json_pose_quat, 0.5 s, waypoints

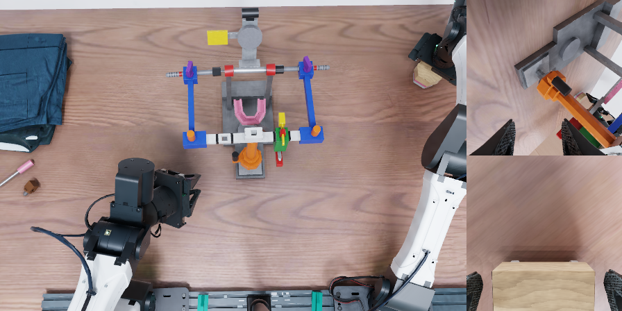R 557 -452 39, 31 -23 -92, -62 -78 -1, 85. L 234 132 123, 52 -53 -67, 77 -5 64, 32. Camera 22 55 891, 33 0 -94, -1 -100 0
{"right": {"position": [0.557, -0.452, 0.039], "rotation": [0.058, 0.925, -0.326, 0.186], "gripper": 0.085}, "left": {"position": [0.234, 0.132, 0.123], "rotation": [0.405, 0.721, 0.560, 0.049], "gripper": 0.032}}

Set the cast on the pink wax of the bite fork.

{"right": {"position": [0.557, -0.463, 0.035], "rotation": [0.077, 0.918, -0.341, 0.187], "gripper": 0.086}, "left": {"gripper": 0.033}}
